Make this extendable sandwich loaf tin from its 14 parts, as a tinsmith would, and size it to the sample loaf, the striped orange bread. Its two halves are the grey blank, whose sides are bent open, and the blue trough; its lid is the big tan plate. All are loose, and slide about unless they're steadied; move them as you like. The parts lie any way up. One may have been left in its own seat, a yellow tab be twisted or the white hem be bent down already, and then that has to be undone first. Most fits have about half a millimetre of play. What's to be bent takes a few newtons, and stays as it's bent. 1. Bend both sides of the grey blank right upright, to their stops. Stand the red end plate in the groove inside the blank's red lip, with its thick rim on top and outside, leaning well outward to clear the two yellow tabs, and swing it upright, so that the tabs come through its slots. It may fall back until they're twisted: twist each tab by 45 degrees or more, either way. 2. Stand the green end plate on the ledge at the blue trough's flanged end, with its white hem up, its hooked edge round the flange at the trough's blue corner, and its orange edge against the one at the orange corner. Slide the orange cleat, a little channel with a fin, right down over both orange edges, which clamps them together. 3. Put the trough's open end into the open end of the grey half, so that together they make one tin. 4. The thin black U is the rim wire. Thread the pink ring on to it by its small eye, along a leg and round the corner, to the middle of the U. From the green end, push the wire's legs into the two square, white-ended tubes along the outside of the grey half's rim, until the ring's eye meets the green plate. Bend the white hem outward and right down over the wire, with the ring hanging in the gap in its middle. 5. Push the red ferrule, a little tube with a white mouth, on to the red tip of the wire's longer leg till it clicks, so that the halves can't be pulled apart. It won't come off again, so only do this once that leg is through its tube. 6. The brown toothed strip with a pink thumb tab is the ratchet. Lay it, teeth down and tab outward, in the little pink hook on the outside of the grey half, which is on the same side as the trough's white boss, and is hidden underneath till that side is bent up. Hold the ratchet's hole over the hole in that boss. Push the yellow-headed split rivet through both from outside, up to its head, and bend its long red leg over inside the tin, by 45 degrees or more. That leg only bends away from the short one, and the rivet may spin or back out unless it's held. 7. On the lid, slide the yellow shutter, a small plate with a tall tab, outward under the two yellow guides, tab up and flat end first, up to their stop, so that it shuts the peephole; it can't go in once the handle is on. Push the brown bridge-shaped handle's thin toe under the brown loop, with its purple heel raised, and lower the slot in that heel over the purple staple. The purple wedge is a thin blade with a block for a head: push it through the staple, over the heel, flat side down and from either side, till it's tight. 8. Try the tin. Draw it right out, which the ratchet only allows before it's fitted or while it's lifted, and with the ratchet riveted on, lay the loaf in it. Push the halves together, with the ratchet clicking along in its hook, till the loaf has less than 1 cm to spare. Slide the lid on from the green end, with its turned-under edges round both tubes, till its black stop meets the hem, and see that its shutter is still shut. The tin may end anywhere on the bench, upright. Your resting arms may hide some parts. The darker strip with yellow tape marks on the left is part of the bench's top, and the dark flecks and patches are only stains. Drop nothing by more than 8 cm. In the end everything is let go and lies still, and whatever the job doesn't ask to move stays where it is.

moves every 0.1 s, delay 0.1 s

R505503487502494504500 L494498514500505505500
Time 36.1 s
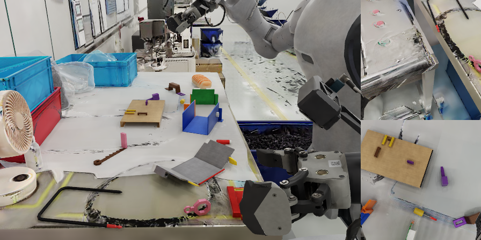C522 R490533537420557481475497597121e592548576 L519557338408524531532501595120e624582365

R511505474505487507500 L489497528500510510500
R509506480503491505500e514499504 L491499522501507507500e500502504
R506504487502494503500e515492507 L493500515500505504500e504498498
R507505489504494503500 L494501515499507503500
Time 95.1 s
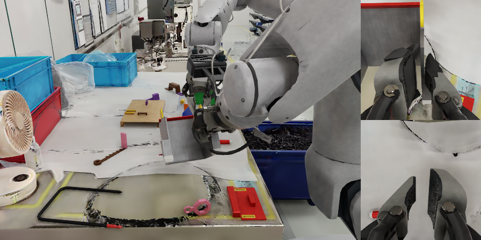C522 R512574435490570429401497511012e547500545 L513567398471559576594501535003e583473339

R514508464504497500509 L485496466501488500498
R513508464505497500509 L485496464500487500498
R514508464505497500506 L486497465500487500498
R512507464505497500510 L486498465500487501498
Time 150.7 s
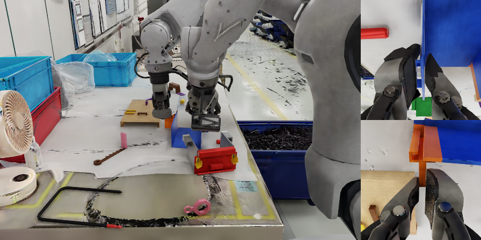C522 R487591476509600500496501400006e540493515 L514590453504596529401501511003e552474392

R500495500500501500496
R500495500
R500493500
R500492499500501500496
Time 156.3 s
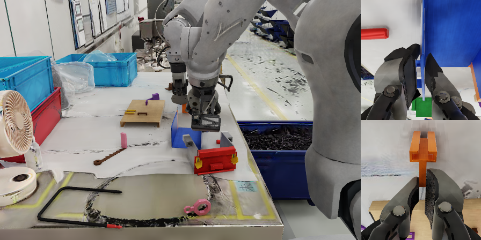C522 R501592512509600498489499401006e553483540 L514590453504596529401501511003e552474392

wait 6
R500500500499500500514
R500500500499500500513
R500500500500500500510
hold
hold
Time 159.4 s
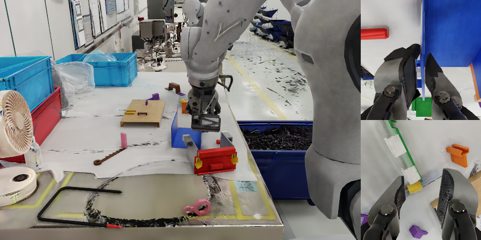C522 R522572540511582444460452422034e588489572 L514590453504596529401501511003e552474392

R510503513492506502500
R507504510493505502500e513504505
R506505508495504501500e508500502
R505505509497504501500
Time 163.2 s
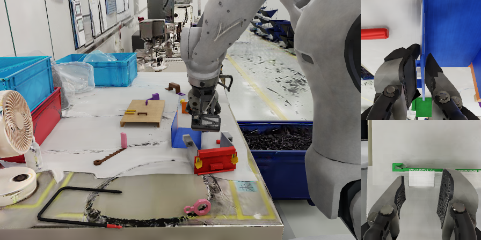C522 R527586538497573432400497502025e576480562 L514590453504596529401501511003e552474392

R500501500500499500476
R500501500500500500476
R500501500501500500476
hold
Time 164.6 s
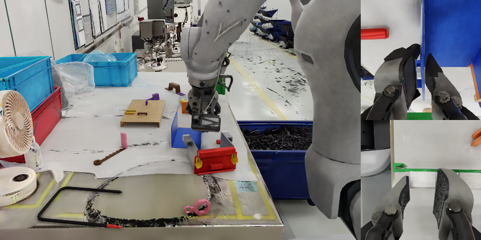C522 R534572525495573432400498505025e584467552 L514590453504596529401501511003e552474392

R510494467501502500490
R503497464
R502499463501501501490
R496502464
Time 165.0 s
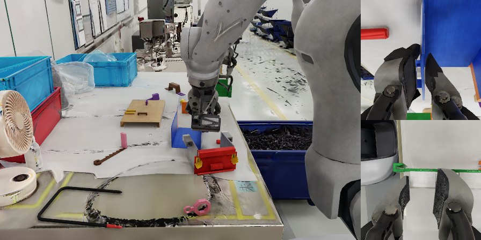C522 R535571512492574433400497509025e584461544 L514590453504596529401501511003e552474392

R490504465501500500490
R487505465500501500490
R493503479
R492506481
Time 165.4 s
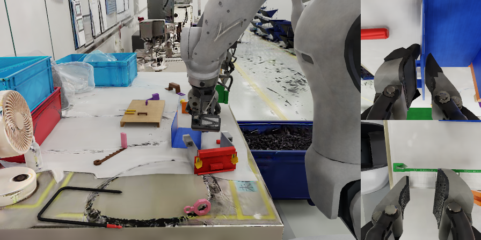C522 R531572500491573433401497510025e578461538 L514590453504596529401501511003e552474392

R484510476501500500490
R481512470501500500490
R489508482e486506495
R489509484e486508498
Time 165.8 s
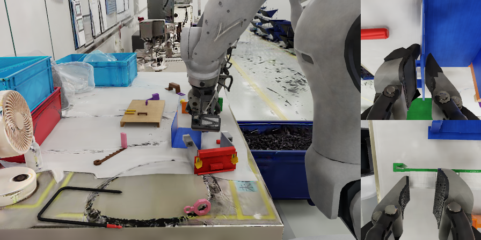C522 R525576491491575434401497511025e571463533 L514590453504596529401501511003e552474392

R485511481500501500490
R486512479
R489511484
R493506490
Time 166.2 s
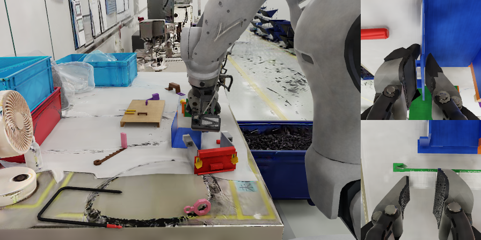C522 R520580485490574434401497512025e566466531 L514590453504596529401501511003e552474392

R496505491
R496506490
R497506491
R498505493e496504501
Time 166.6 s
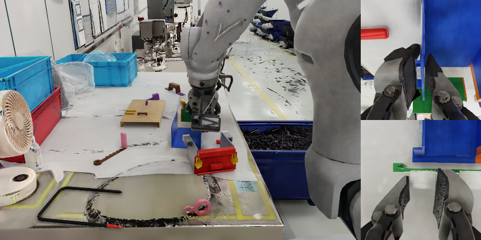C522 R518583482490574434401497512025e563467530 L514590453504596529401501511003e552474392

R498503493e497503502
R497502493
R497502494
R497503494
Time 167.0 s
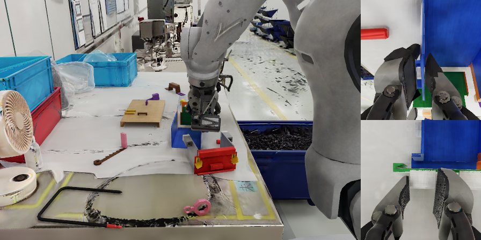C522 R518584480490575434401498512025e561469530 L514590453504596529401501511003e552474392

R498503494
R499501497
hold
hold
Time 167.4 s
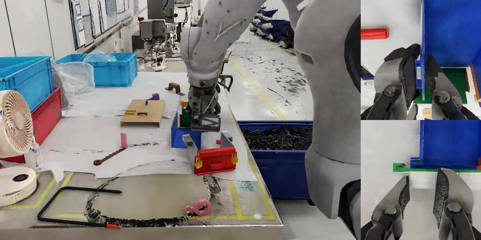C522 R517585478490575434401497512025e560469529 L514590453504596529401501511003e552474392

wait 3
R498499499502501501490
R498499499503501501490
R499499497
R499501496
R499502494
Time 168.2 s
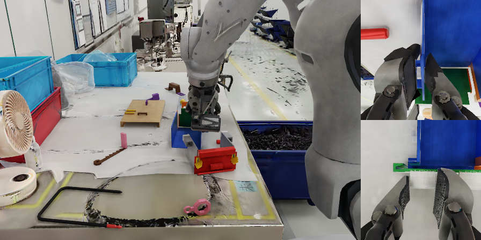C522 R517584477489576436401496513025e560468527 L514590453504596529401501511003e552474392

R498502494
R497502496
R496501498
R494500499
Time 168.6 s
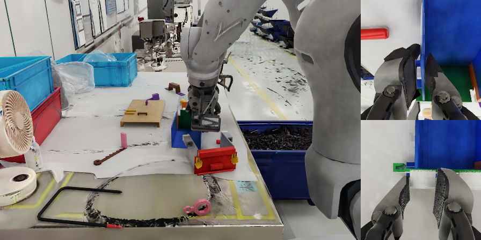C522 R516585476489576436401496512025e559469526 L514590453504596529401501511003e552474392

R493500499
R493500499
R493500499
R494500500
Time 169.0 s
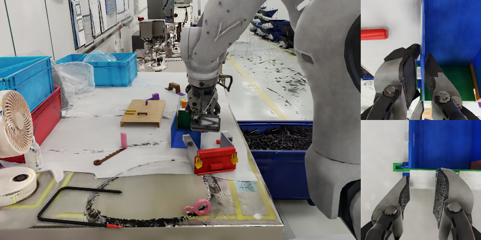C522 R514585476489576436401497512025e559470526 L513590452504596529401501511003e552474392

R497500500
hold
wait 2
R499500499501500500514
R499500499501500500510
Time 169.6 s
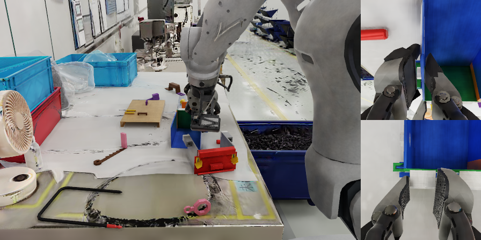C522 R513585476489576436401496513026e558470526 L513590452504596529401501511003e552474392

R500500499500500500508
hold
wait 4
R501493506
R501486512
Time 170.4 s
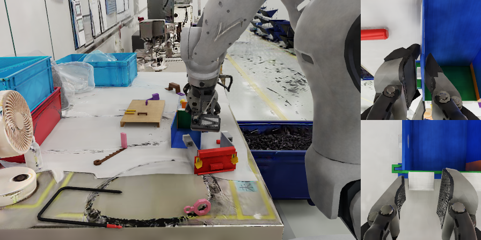C522 R513585477490577437401497512034e559469526 L514590452504596529401501511003e552474392

R494484523503498499500
R489486531506495498500
R485489527506496500500
R483493527509494500500e500502507
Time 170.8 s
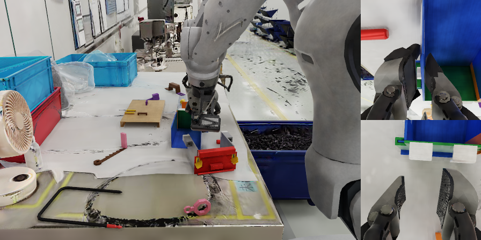C522 R511580486495580441400499507034e562468528 L514590452504596529401501511003e552474392

R483496531513491498500e496504504
R485496519507495500500
R488498516509495501488
R490499522514492500488
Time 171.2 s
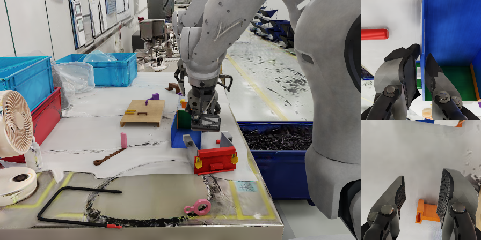C522 R507579496502588453400501497030e561468528 L514590452504596529401501511003e552474392

R485497523517491501492
R487498520516492502500
R492499511510495501500
R494499510509496501500
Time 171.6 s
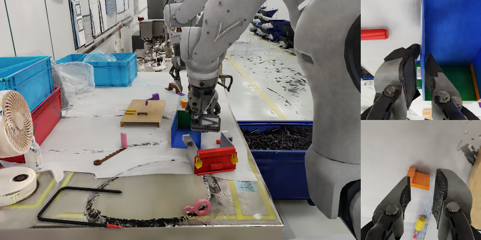C522 R503578504506596472401502487023e560468522 L514590452504596529401501511003e552474392

R494499512510495502500
R494499511510495502500e500498478
R496499506506497501500e500498479
R496499507506498501500
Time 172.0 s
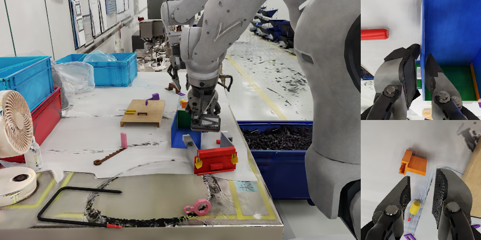C522 R501578507506598483402502482023e559468517 L514590452504596529401501511003e552474392

R496500508507498502500
R496499507507497502500
R497499506506497501500
R497499507505497501500
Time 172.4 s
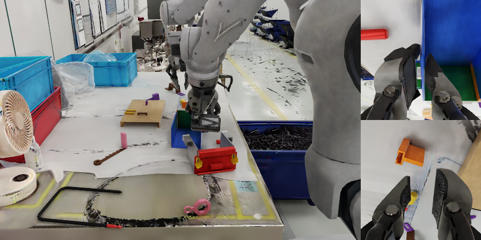C522 R500578509504600491402502478023e559467511 L514590452504596529401501511003e552474392

R496499507505498501500e501500483
R497499504504499501500e501501481
R498499503502476501500
R499500501499453501500
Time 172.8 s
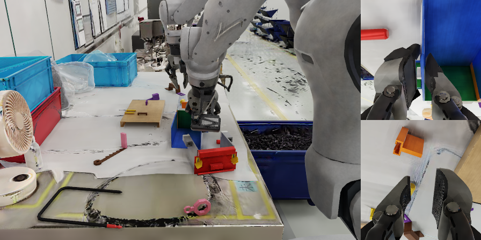C522 R500578512504600499406504466023e559468511 L514590452504596529401501511003e552474392

R499499496495442500500
R500499495494438499500
R502499497495435499500
R503499499496435499500e501502519
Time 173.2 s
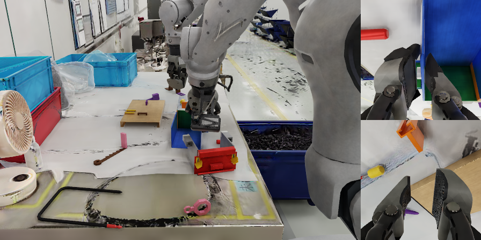C522 R499578511505600497460499409023e559468520 L514590452504596529401501511003e552474392

R503499500498464499500e500502513
R501499498499493500500
hold
hold
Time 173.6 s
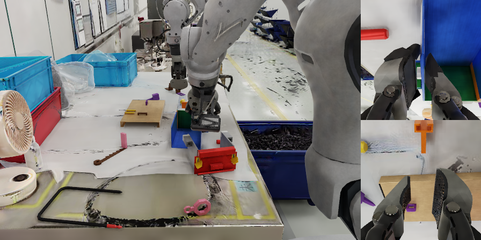C522 R500578512507600497489498401023e559469523 L514590452504596529401501511003e552474392

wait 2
R499511500500499500500
R500521500
R502525500
R502518499
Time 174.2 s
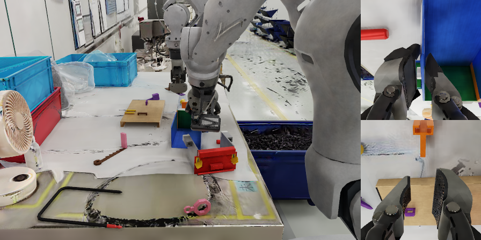C522 R500583512506600498490498400023e557471523 L514590452504596529401501511003e552474392

R502515499
R501513499
R502512500
R501509500499499499500
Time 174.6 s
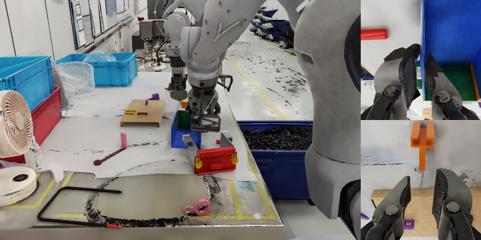C522 R500588511507600498490499400023e554473523 L514590452504596529401501511003e552474392

R501508500
R500507500
R501506500
R500506500
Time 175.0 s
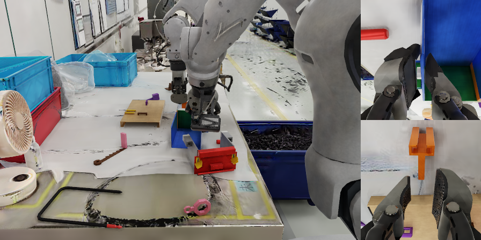C522 R500591511507600497491498400023e553475523 L514590452504596529401501511003e552474392

R501507500
R501505500500500500478
R500502500500500500478
R500501500500500500489
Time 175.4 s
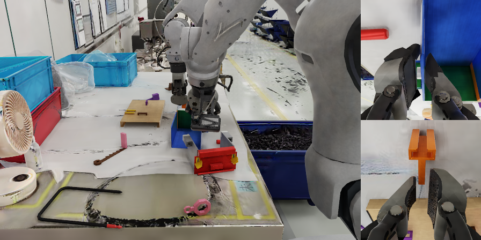C522 R500592511507600497491498400006e553475523 L514590452504596529401501511003e552474392

hold
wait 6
R500487499
R499474498
R492471487
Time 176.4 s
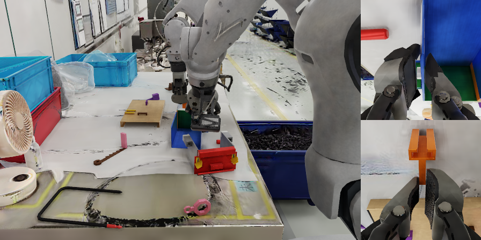C522 R501588511508600497491498400006e553474523 L514590452504596529401501511003e552474392

R486476476
R489486480
R489491478
R488493473502501500496
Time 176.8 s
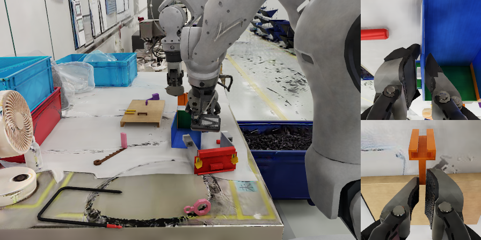C522 R496582503507600497490498400006e554473518 L514590452504596529401501511003e552474392

R485492468
R485492468
R485492467
R485493468
